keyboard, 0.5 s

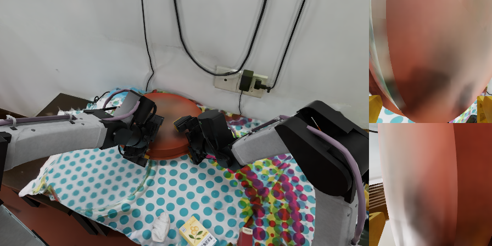R -3 617 482, -57 55 61, 38 83 -41, 90. L -101 580 444, 24 83 51, 36 -56 75, 94. Camera 674, 0 75 66, 100 0 0

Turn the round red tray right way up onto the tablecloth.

R> a1 r31 s2 i6 j5 L> a8 r11 s41 k3 e1 j1
